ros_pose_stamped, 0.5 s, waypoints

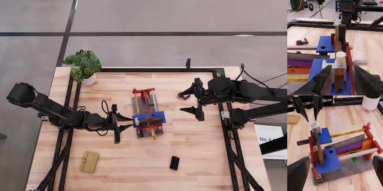R 27 -152 280, 7 85 -52, 100 -9 -1, 69. L -35 82 167, 16 -95 -26, -99 -16 -1, 22. Camera -303 8 1029, 43 1 -90, 1 -100 -1
right_pose: {position: {x: 0.0268, y: -0.1522, z: 0.2795}, orientation: {x: -0.646, y: -0.587, z: -0.358, w: 0.331}}
right_gripper: {position: 0.0686}
left_pose: {position: {x: -0.0345, y: 0.0819, z: 0.1672}, orientation: {x: 0.604, y: -0.515, z: 0.466, w: 0.392}}
left_gripper: {position: 0.0216}

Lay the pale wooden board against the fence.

right_pose: {position: {x: 0.0266, y: -0.1521, z: 0.2795}, orientation: {x: -0.646, y: -0.588, z: -0.358, w: 0.331}}
right_gripper: {position: 0.0680}
left_pose: {position: {x: -0.0934, y: 0.1146, z: 0.1580}, orientation: {x: 0.447, y: -0.765, z: 0.382, w: 0.264}}
left_gripper: {position: 0.0798}
